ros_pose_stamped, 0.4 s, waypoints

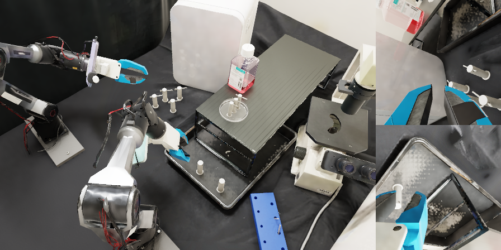R 255 -186 100, 46 -6 -89, 70 63 32, 29. L 344 118 177, 68 -66 -33, -54 -14 -83, 13. Camera -108 -562 904, 44 44 -79, 71 -71 0
right_pose: {position: {x: 0.2554, y: -0.1861, z: 0.1002}, orientation: {x: 0.421, y: 0.876, z: 0.075, w: 0.225}}
right_gripper: {position: 0.0285}
left_pose: {position: {x: 0.3443, y: 0.1179, z: 0.1769}, orientation: {x: -0.490, y: 0.651, z: -0.573, w: 0.089}}
left_gripper: {position: 0.0134}

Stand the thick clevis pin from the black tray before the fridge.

right_pose: {position: {x: 0.2570, y: -0.2209, z: 0.0935}, orientation: {x: 0.367, y: 0.902, z: -0.044, w: 0.224}}
right_gripper: {position: 0.0297}
left_pose: {position: {x: 0.3448, y: 0.1181, z: 0.1775}, orientation: {x: -0.490, y: 0.650, z: -0.574, w: 0.089}}
left_gripper: {position: 0.0138}
